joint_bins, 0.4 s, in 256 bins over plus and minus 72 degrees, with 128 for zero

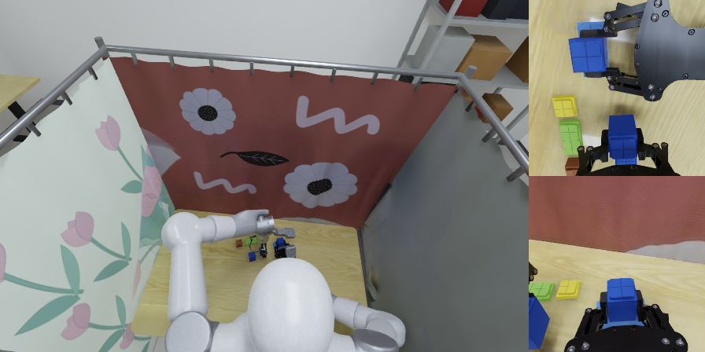R joints 29 25 -86 -80 46 -19 -44, 484 -5 44, 93 31 -22, 32 -95 1, 31. L joints -92 17 124 -79 -76 54 -19, 435 81 66, 3 -2 -100, -95 -32 -2, 31. Camera -62 60 1230, 63 4 -77, 10 -99 3

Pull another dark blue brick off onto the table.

128 128 128 128 128 128 128 81 132 126 132 132 127 123 130 80
